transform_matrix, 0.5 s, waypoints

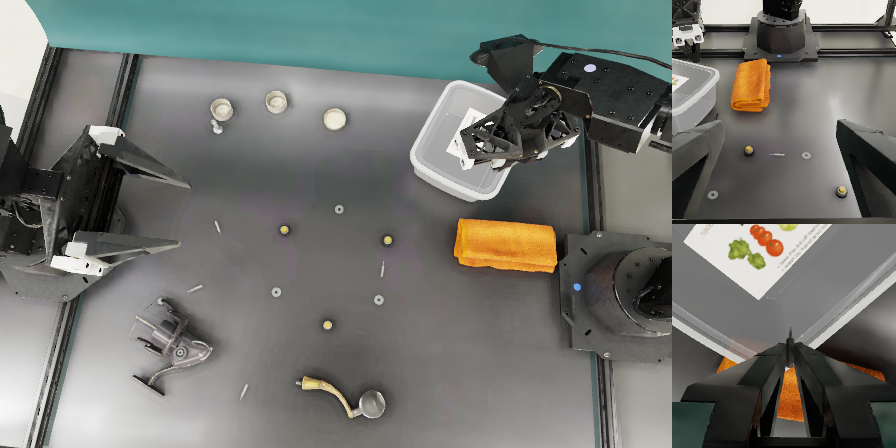R 167 -231 116, -1 -2 -100, 32 -95 1, 3. L -3 174 286, 0 -99 -11, -100 0 1, 61. Camera -118 -21 722, 26 4 -96, 10 -99 -1
right matrix: 0.948 0.319 -0.006 0.167 0.319 -0.948 -0.017 -0.231 -0.011 0.015 -1.000 0.116; gripper: 0.003
left matrix: 0.009 -1.000 -0.003 -0.003 -0.113 0.002 -0.994 0.174 0.994 0.010 -0.113 0.286; gripper: 0.061

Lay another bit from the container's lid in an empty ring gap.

right matrix: 0.946 0.325 -0.003 0.165 0.325 -0.946 -0.009 -0.226 -0.006 0.008 -1.000 0.120; gripper: 0.000
left matrix: 0.009 -1.000 -0.003 -0.003 -0.112 0.002 -0.994 0.174 0.994 0.009 -0.112 0.286
